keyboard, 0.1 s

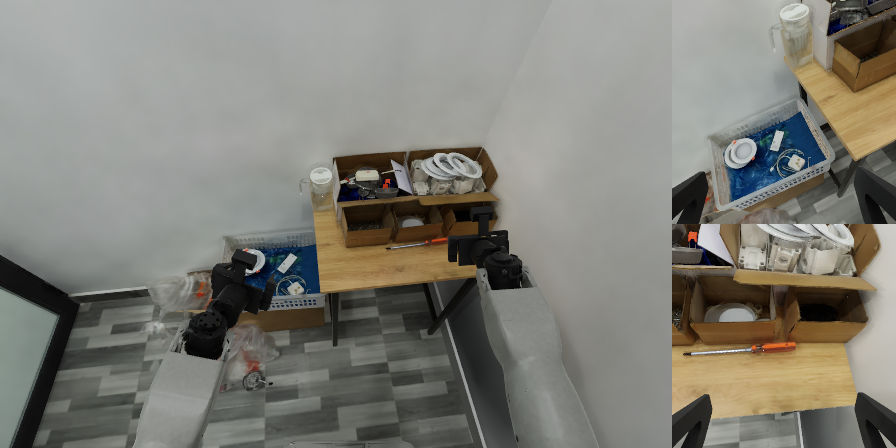R 343 718 445, 8 62 78, 99 -15 1, 89. L -188 696 339, 17 52 84, 94 16 -29, 89. Base. Camera 998, 0 83 56, 100 0 0

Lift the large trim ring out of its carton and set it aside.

B 4 2 -0.2
